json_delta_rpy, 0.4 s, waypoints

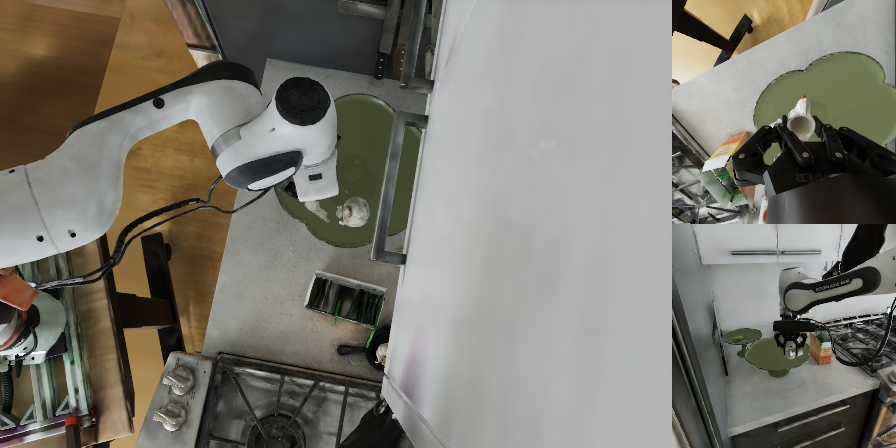R 695 99 137, 0 0 -100, 76 65 0, 49. Camera 669 -170 1071, 5 18 -98, 97 -25 0

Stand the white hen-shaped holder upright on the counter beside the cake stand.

{"arm": {"position": {"x": -2.5, "y": -2.6, "z": 0.2}, "rotation": {"roll": -0.3, "pitch": 0.0, "yaw": -0.7}, "grip": 0.10}}
